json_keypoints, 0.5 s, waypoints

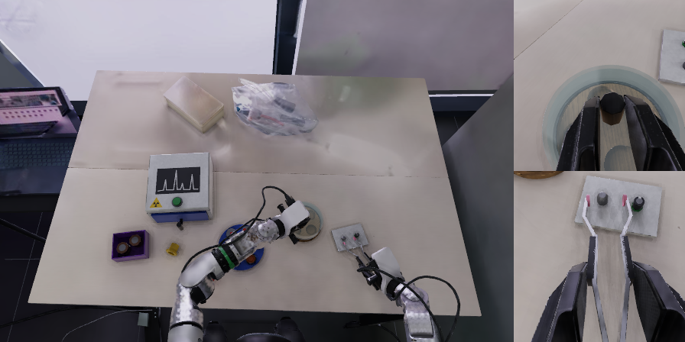R 257 -281 55, 62 33 -71, 45 -89 -1, 30. L 383 -121 62, 46 -73 -50, -85 -53 1, 17. Camera 78 15 985, 43 0 -90, 2 -100 0
{"right": {"points": [182.7, -319.9, 140.6, 245.7, -258.3, 55.4, 268.5, -303.3, 54.7]}, "left": {"points": [327.6, -33.0, 121.8, 367.1, -130.9, 61.8, 398.3, -111.2, 61.6]}}

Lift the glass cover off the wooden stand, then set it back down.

{"right": {"points": [182.9, -319.7, 140.8, 246.4, -259.4, 55.4, 268.0, -301.8, 54.8]}, "left": {"points": [322.7, -26.7, 106.1, 371.4, -123.5, 53.7, 388.4, -113.0, 53.8]}}
